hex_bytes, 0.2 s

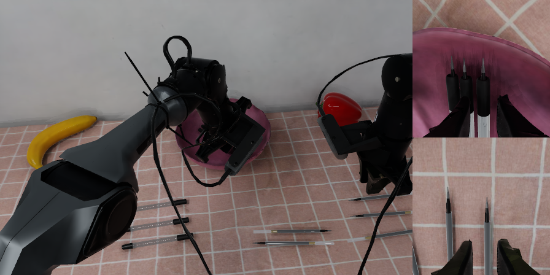R 250 500 367, 0 100 -2, -10 2 100, 17. L 20 516 480, 23 94 23, -64 33 -69, 19. Camera 557, -5 71 70, 100 7 0

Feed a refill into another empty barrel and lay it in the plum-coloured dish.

800800800800800800D317FB7F87677F88007E0CB7
